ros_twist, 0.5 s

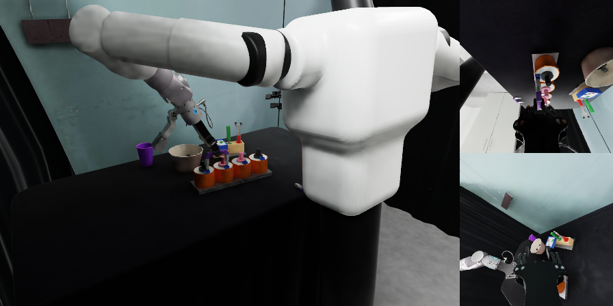R 483 -175 252, 77 62 -16, 34 -60 -72, 49. L 405 101 133, -2 -50 -87, 100 -5 1, 12. Camera -438 532 525, 80 -46 -39, -50 -87 -1

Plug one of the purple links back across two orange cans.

right_twist: {linear: {x: 0.000, y: 0.000, z: 0.000}, angular: {x: 0.00, y: 0.00, z: 0.00}}
right_gripper: {position: 0.050}
left_twist: {linear: {x: 0.000, y: 0.000, z: -0.024}, angular: {x: 0.00, y: 0.00, z: 0.00}}
left_gripper: {position: 0.000}
